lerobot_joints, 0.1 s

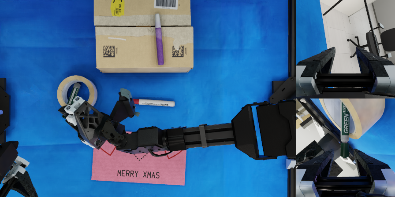R joints 8 39 -13 109 -27 26, -9 194 85, 30 78 -55, -65 -25 -72, 39. L joints -43 -39 69 -1 -10 -53, -212 243 205, -64 -69 -35, -62 19 76, 40. Camera 10 -4 851, 3 -2 -100, 0 -100 2
{"right_j1.pos": 7.9, "right_j2.pos": 39.1, "right_j3.pos": -13.3, "right_j4.pos": 109.4, "right_j5.pos": -27.0, "right_j6.pos": 25.5, "right_grip.pos": 71, "left_j1.pos": -43.4, "left_j2.pos": -39.1, "left_j3.pos": 69.1, "left_j4.pos": -1.3, "left_j5.pos": -9.6, "left_j6.pos": -53.2, "left_grip.pos": 71}

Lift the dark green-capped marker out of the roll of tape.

{"right_j1.pos": 8.0, "right_j2.pos": 40.3, "right_j3.pos": -14.3, "right_j4.pos": 109.7, "right_j5.pos": -27.1, "right_j6.pos": 24.9, "right_grip.pos": 72, "left_j1.pos": -43.4, "left_j2.pos": -39.1, "left_j3.pos": 69.1, "left_j4.pos": -1.3, "left_j5.pos": -9.6, "left_j6.pos": -53.2, "left_grip.pos": 72}
